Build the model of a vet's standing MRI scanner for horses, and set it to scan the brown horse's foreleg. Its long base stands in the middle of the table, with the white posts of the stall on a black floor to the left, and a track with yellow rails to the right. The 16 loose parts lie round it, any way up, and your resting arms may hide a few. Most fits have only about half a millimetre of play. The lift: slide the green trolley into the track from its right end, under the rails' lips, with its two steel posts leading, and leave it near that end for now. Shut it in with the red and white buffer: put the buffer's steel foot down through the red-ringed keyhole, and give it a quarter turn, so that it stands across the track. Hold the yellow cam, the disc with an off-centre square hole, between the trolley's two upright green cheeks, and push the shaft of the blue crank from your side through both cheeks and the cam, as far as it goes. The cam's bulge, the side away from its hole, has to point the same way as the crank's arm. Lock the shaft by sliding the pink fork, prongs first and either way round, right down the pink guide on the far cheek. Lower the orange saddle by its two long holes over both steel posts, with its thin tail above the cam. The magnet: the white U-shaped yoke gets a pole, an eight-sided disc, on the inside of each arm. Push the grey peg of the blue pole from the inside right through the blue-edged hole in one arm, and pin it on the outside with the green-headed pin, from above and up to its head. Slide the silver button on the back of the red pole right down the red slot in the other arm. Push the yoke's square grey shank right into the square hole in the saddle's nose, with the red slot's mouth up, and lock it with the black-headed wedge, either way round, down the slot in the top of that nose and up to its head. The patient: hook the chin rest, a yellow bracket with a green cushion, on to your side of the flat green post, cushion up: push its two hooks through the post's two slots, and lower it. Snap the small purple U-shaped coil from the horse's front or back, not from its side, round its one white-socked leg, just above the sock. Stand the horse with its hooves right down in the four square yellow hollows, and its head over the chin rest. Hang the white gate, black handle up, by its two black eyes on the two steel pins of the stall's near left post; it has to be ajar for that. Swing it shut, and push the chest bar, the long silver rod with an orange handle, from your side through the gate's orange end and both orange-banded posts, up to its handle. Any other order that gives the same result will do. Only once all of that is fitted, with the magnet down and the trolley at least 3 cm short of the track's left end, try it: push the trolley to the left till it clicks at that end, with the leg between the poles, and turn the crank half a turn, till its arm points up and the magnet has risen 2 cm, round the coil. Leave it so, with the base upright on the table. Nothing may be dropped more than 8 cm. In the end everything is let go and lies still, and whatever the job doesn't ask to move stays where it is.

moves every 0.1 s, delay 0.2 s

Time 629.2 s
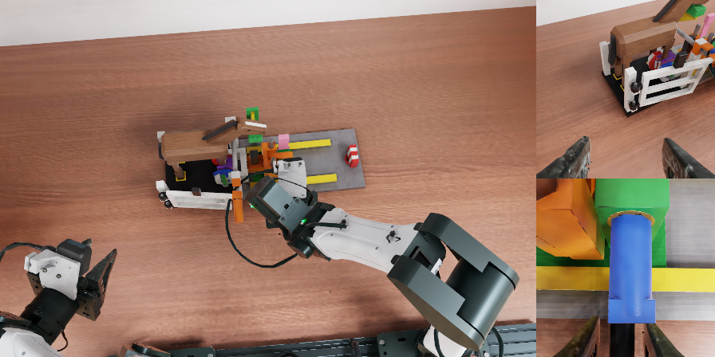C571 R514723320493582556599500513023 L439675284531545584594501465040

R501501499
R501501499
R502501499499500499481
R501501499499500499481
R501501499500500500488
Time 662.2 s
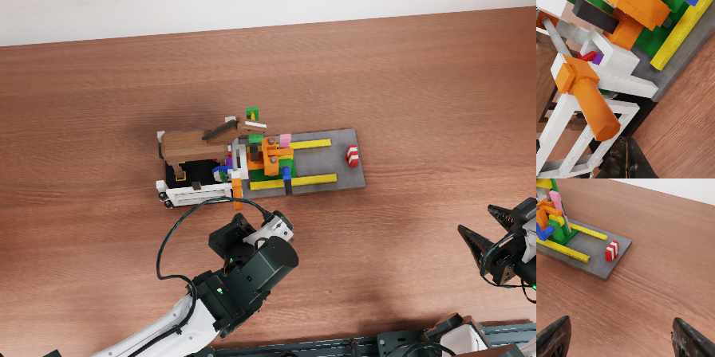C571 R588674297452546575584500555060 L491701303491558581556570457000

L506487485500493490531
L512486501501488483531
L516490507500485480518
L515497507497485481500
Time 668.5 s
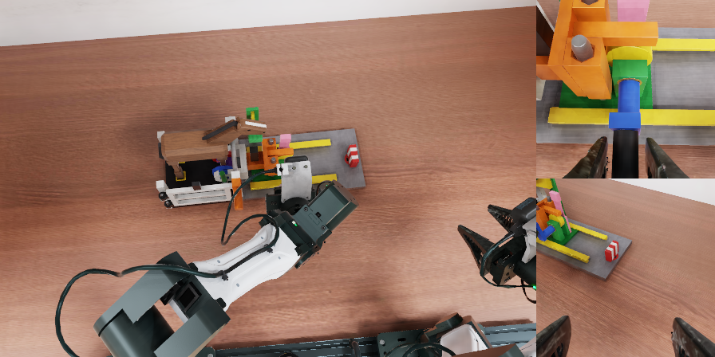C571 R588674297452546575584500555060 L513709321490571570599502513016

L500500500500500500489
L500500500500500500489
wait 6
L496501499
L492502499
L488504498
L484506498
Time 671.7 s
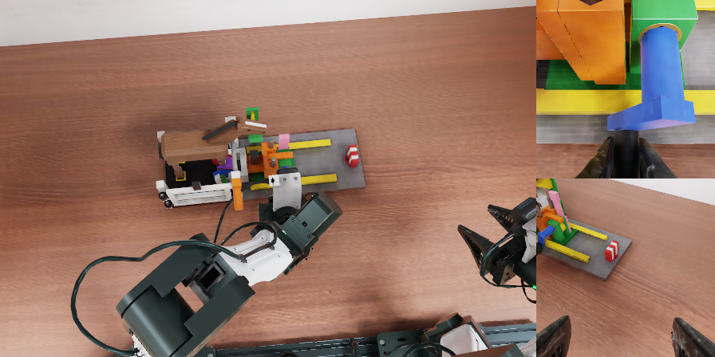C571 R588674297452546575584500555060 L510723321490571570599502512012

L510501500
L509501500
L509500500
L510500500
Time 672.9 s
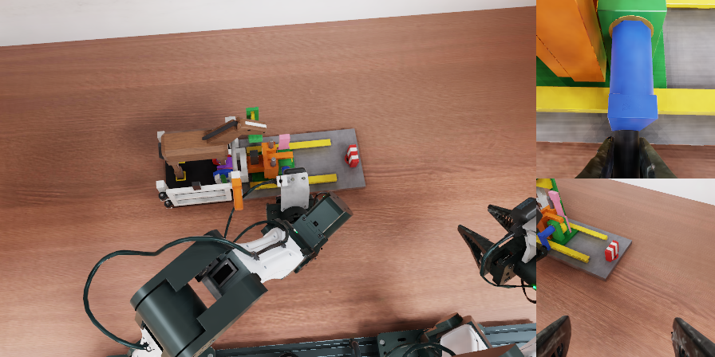C571 R588674297452546575584500555060 L514724321489571570599502513012

L501499500
hold
hold
L501499500500501500530
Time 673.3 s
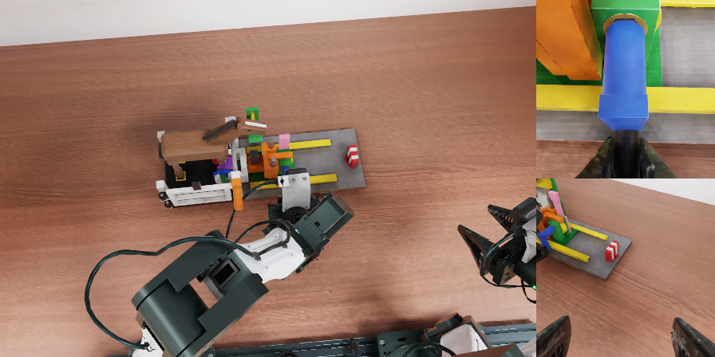C571 R588674297452546575584500555060 L514724321489571570599502514012

L501499500500501500530
L500499500500501500520
hold
hold
hold
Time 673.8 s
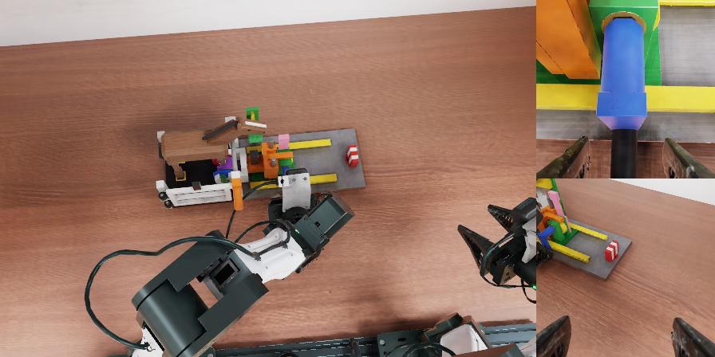C571 R588674297452546575584500555060 L515724321489571569599502513041

hold
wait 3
L501492492
L502484484
L503476478
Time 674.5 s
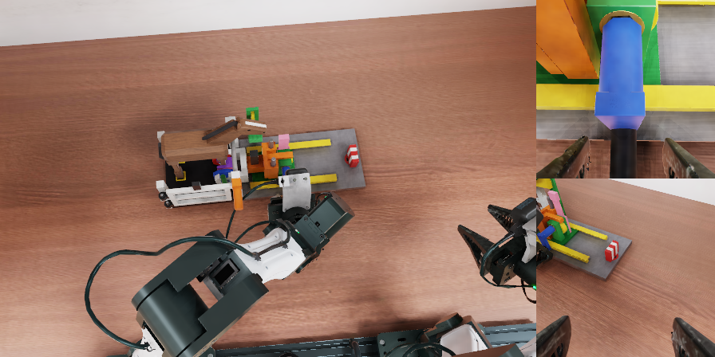C571 R588674297452546575584500555060 L515724321489571569599503512041

L503470478502498497500
L499477487503496497500
L498487495503496497500
L496493499503496498500
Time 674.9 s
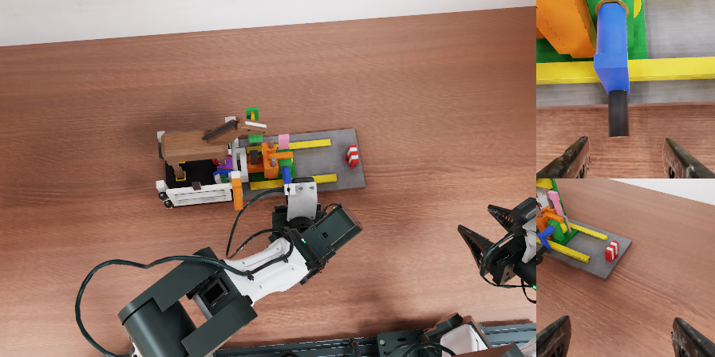C571 R588674297452546575584500555060 L517719314491573568599505509041

L495495499502497499500
L495495499502497499500
L496495499502497499500
L497495499502497499500
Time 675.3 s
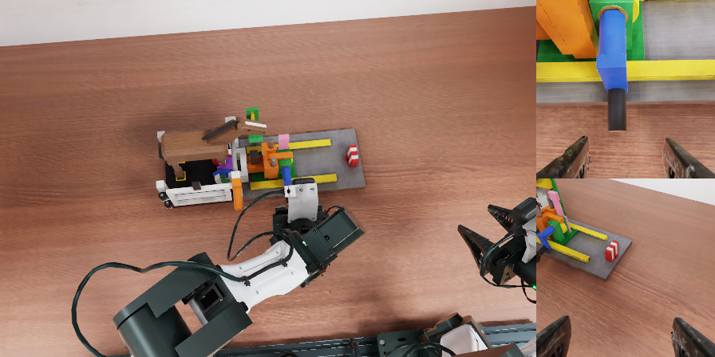C571 R588674297452546575584500555060 L517717313491572568599503510041

L498497499
L498499500
hold
hold
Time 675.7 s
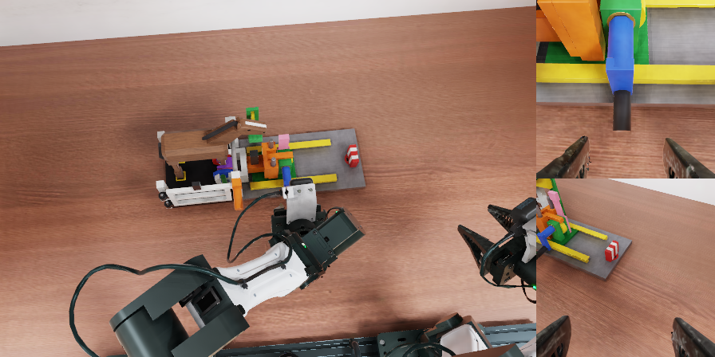C571 R588674297452546575584500555060 L516716313490571570599502513041

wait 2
R499502513499492500500
R497503526499483499500
R494505535498479499500
R492506539497479499500
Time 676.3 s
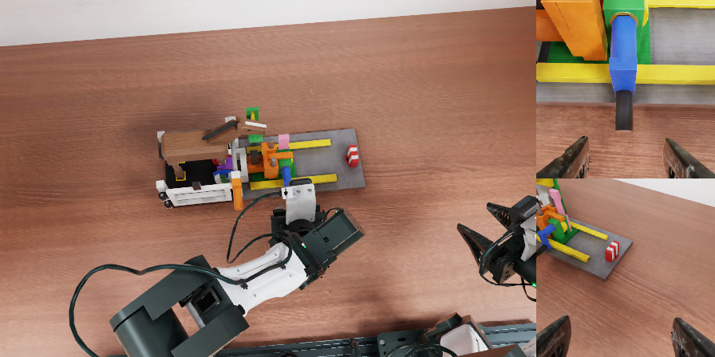C571 R587675299448546572581498559060 L516716313489571570599502513041

R493503528497486499500
R491505527497487499500
R487508530498486498500
R486509531499486498500
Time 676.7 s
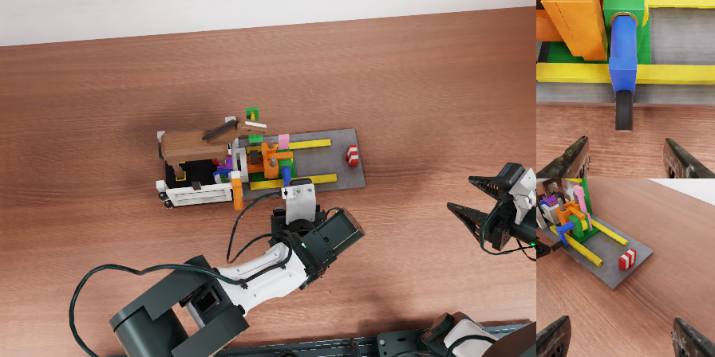C571 R584678310433547558566500575060 L516716313489571570599502513041

R483511530498486498500
R480512531499486498500
R477513533499485498500
R473515530498486498500
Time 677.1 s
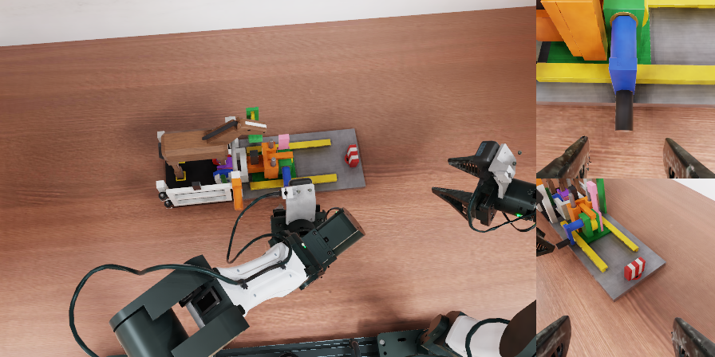C571 R578682319425548545552500586060 L516716313489571570599502513041

R472516529499487498500
R470517527498487498500
R480512519498492499500
R479512518499492498500
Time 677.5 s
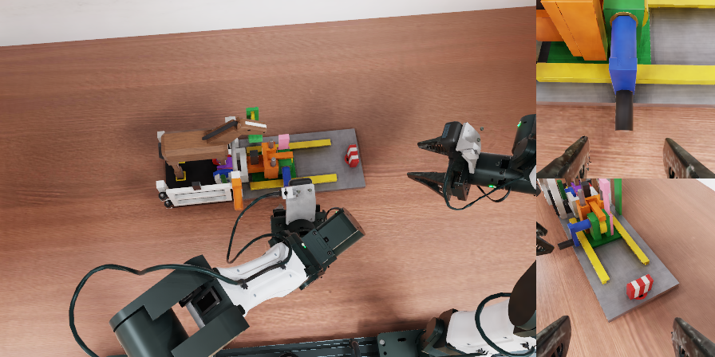C571 R568688328419550531536500593060 L516716313489571570599502513041

R475514519500491498500
R467518522500488498500
R476514515499492499500
R476514514499493498500
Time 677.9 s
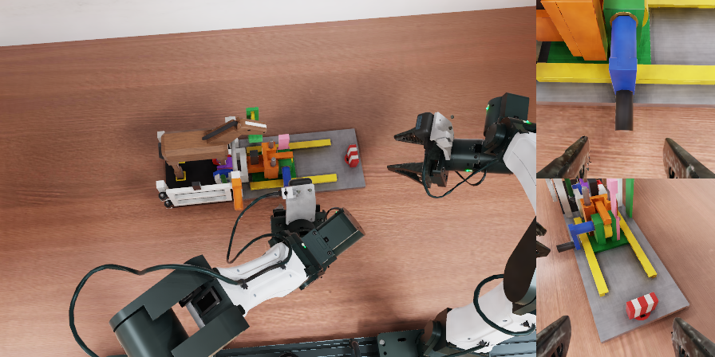C571 R560692333416550522525500597060 L516716313489571570599502513041

R472515515500492498500
R464519516499490498500
R474515511499493499500
R475515510499493499500
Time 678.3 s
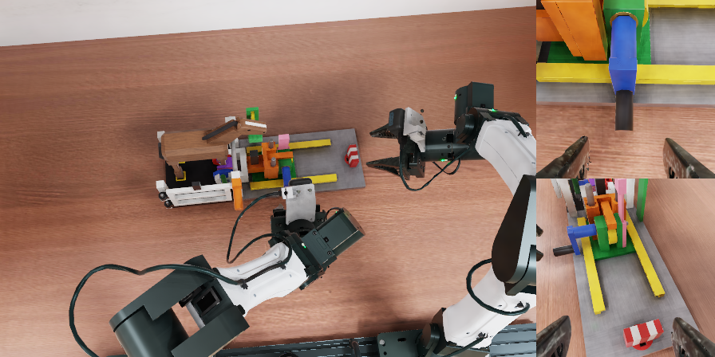C571 R550698336415551513515500599060 L516716313489571570599502513041

R471516510500492498500
R462521510500490498500
R472517507499493498500
R474516506499494499500
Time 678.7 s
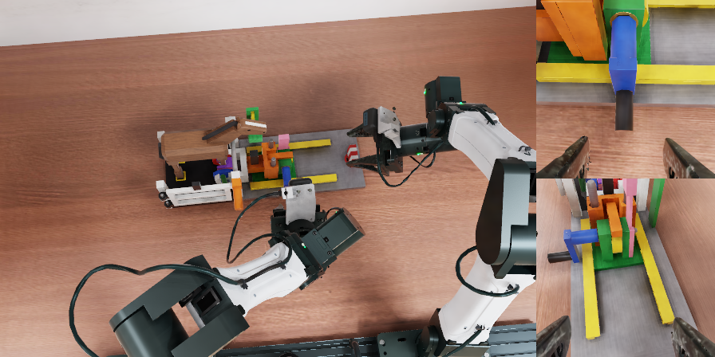C571 R541703338414552504505500600060 L516716313489571570599502513041

R475515507501494499500
R471517505500493499500
R473516503499494498500
R481512504500496498500
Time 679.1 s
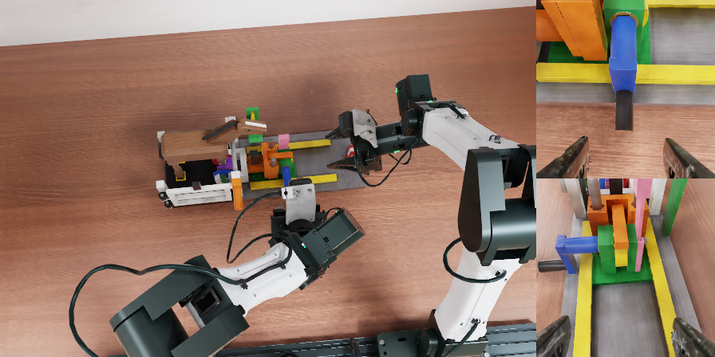C571 R532708339415552497497500600060 L516716313489571570599502513041

R484509505501497499500
R486509505501497499500
R486509503500497499500
R487508503500497499500
